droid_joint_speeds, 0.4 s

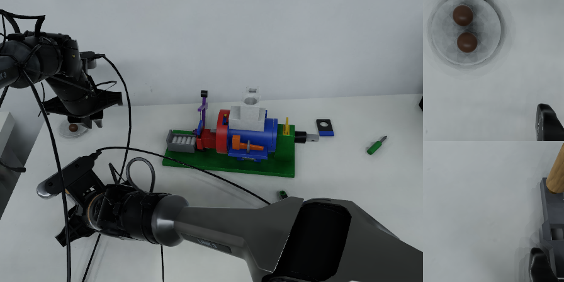R joints 64 153 -123 -29 22 36, 342 271 13, 48 54 -70, 74 -67 -1, 25. L joints -3 126 -99 6 46 -16, 513 283 75, 37 10 -93, 16 -99 -4, 12. Camera -12 20 547, 69 4 -72, 0 -100 -5

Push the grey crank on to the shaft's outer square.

[0.00, -0.01, 0.00, -0.01, -0.02, 0.01, 0.77, 0.00, 0.00, 0.00, 0.00, 0.00, 0.00, 0.88]
